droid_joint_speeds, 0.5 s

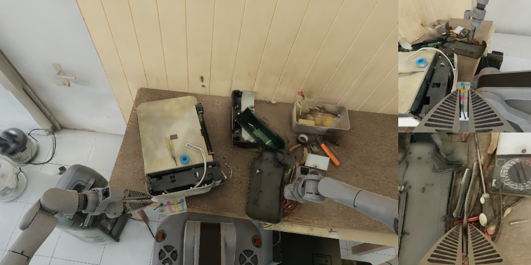R joints 44 -66 -153 -112 136 -17 -38, 461 -341 31, 25 -3 -97, -15 -99 0, 7. L joints 141 69 -59 -119 -42 8 -62, 337 243 229, 25 -74 -62, -96 -28 -4, 14. Camera 40 49 1277, 50 2 -87, 6 -100 1

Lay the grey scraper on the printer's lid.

[0.27, -0.13, -0.03, -0.10, 0.07, -0.19, -0.15, 1.00, 0.00, 0.00, 0.00, 0.00, 0.00, 0.00, 0.00, 0.88]
